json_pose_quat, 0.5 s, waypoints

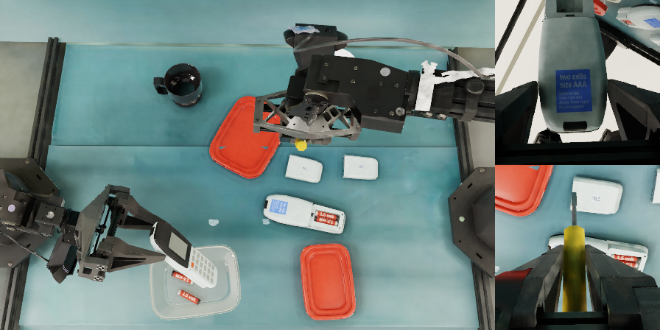R 105 -73 167, 5 0 -100, -6 -100 0, 16. L -62 146 137, -17 -94 -28, 86 0 -50, 52. Camera -144 7 835, 29 1 -96, 2 -100 0
{"right": {"position": [0.105, -0.073, 0.167], "rotation": [0.000, 0.999, -0.031, 0.025], "gripper": 0.016}, "left": {"position": [-0.062, 0.146, 0.137], "rotation": [0.244, 0.451, 0.662, -0.546], "gripper": 0.052}}

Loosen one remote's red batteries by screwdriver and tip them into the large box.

{"right": {"position": [0.105, -0.072, 0.167], "rotation": [0.000, 0.999, -0.029, 0.028], "gripper": 0.000}, "left": {"position": [-0.061, 0.150, 0.133], "rotation": [0.246, 0.453, 0.665, -0.540], "gripper": 0.012}}
